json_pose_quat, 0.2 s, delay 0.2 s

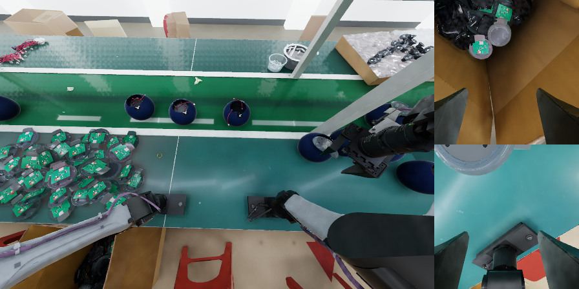R 150 -383 758, 14 -14 -98, -71 -71 0, 76. L -273 611 601, -21 30 -93, 72 69 6, 76. Camera 35 1 1145, 39 1 -92, 3 -100 0
{"right": {"position": [0.150, -0.383, 0.758], "rotation": [0.038, 0.919, -0.381, 0.089], "gripper": 0.076}, "left": {"position": [-0.273, 0.611, 0.601], "rotation": [0.156, -0.381, -0.906, -0.100], "gripper": 0.076}}

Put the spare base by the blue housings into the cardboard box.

{"right": {"position": [0.151, -0.383, 0.758]}, "left": {"position": [-0.276, 0.615, 0.616], "rotation": [0.170, -0.384, -0.901, -0.109]}}
